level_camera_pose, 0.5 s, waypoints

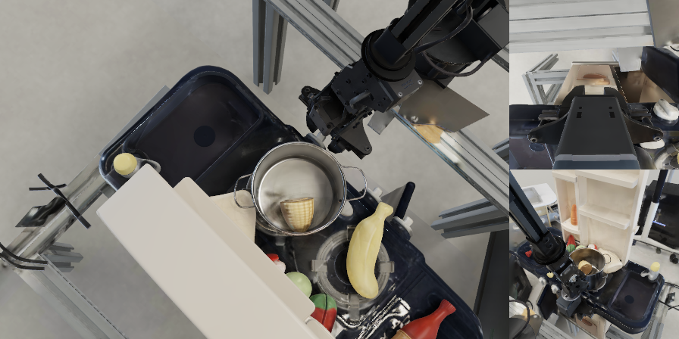R 83 768 156, -5 100 -4, 69 0 -72, 23. Camera 751, 0 99 14, 100 0 0
R521692289495600496569500428023

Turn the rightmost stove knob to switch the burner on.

R519692288494600495570500429000
